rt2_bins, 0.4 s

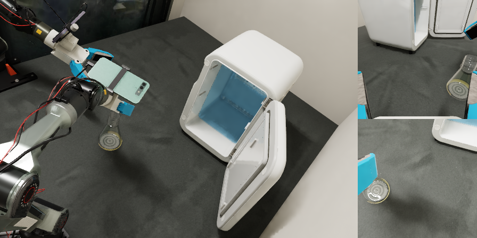R 283 -101 192, 52 43 -74, 63 -78 0, 85. L 307 68 171, 69 -65 -33, -69 -73 -1, 157. Camera -57 -698 873, 52 49 -70, 83 -49 27

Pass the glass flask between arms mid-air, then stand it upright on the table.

0 128 127 128 128 128 128 117 128 128 128 128 128 128 0
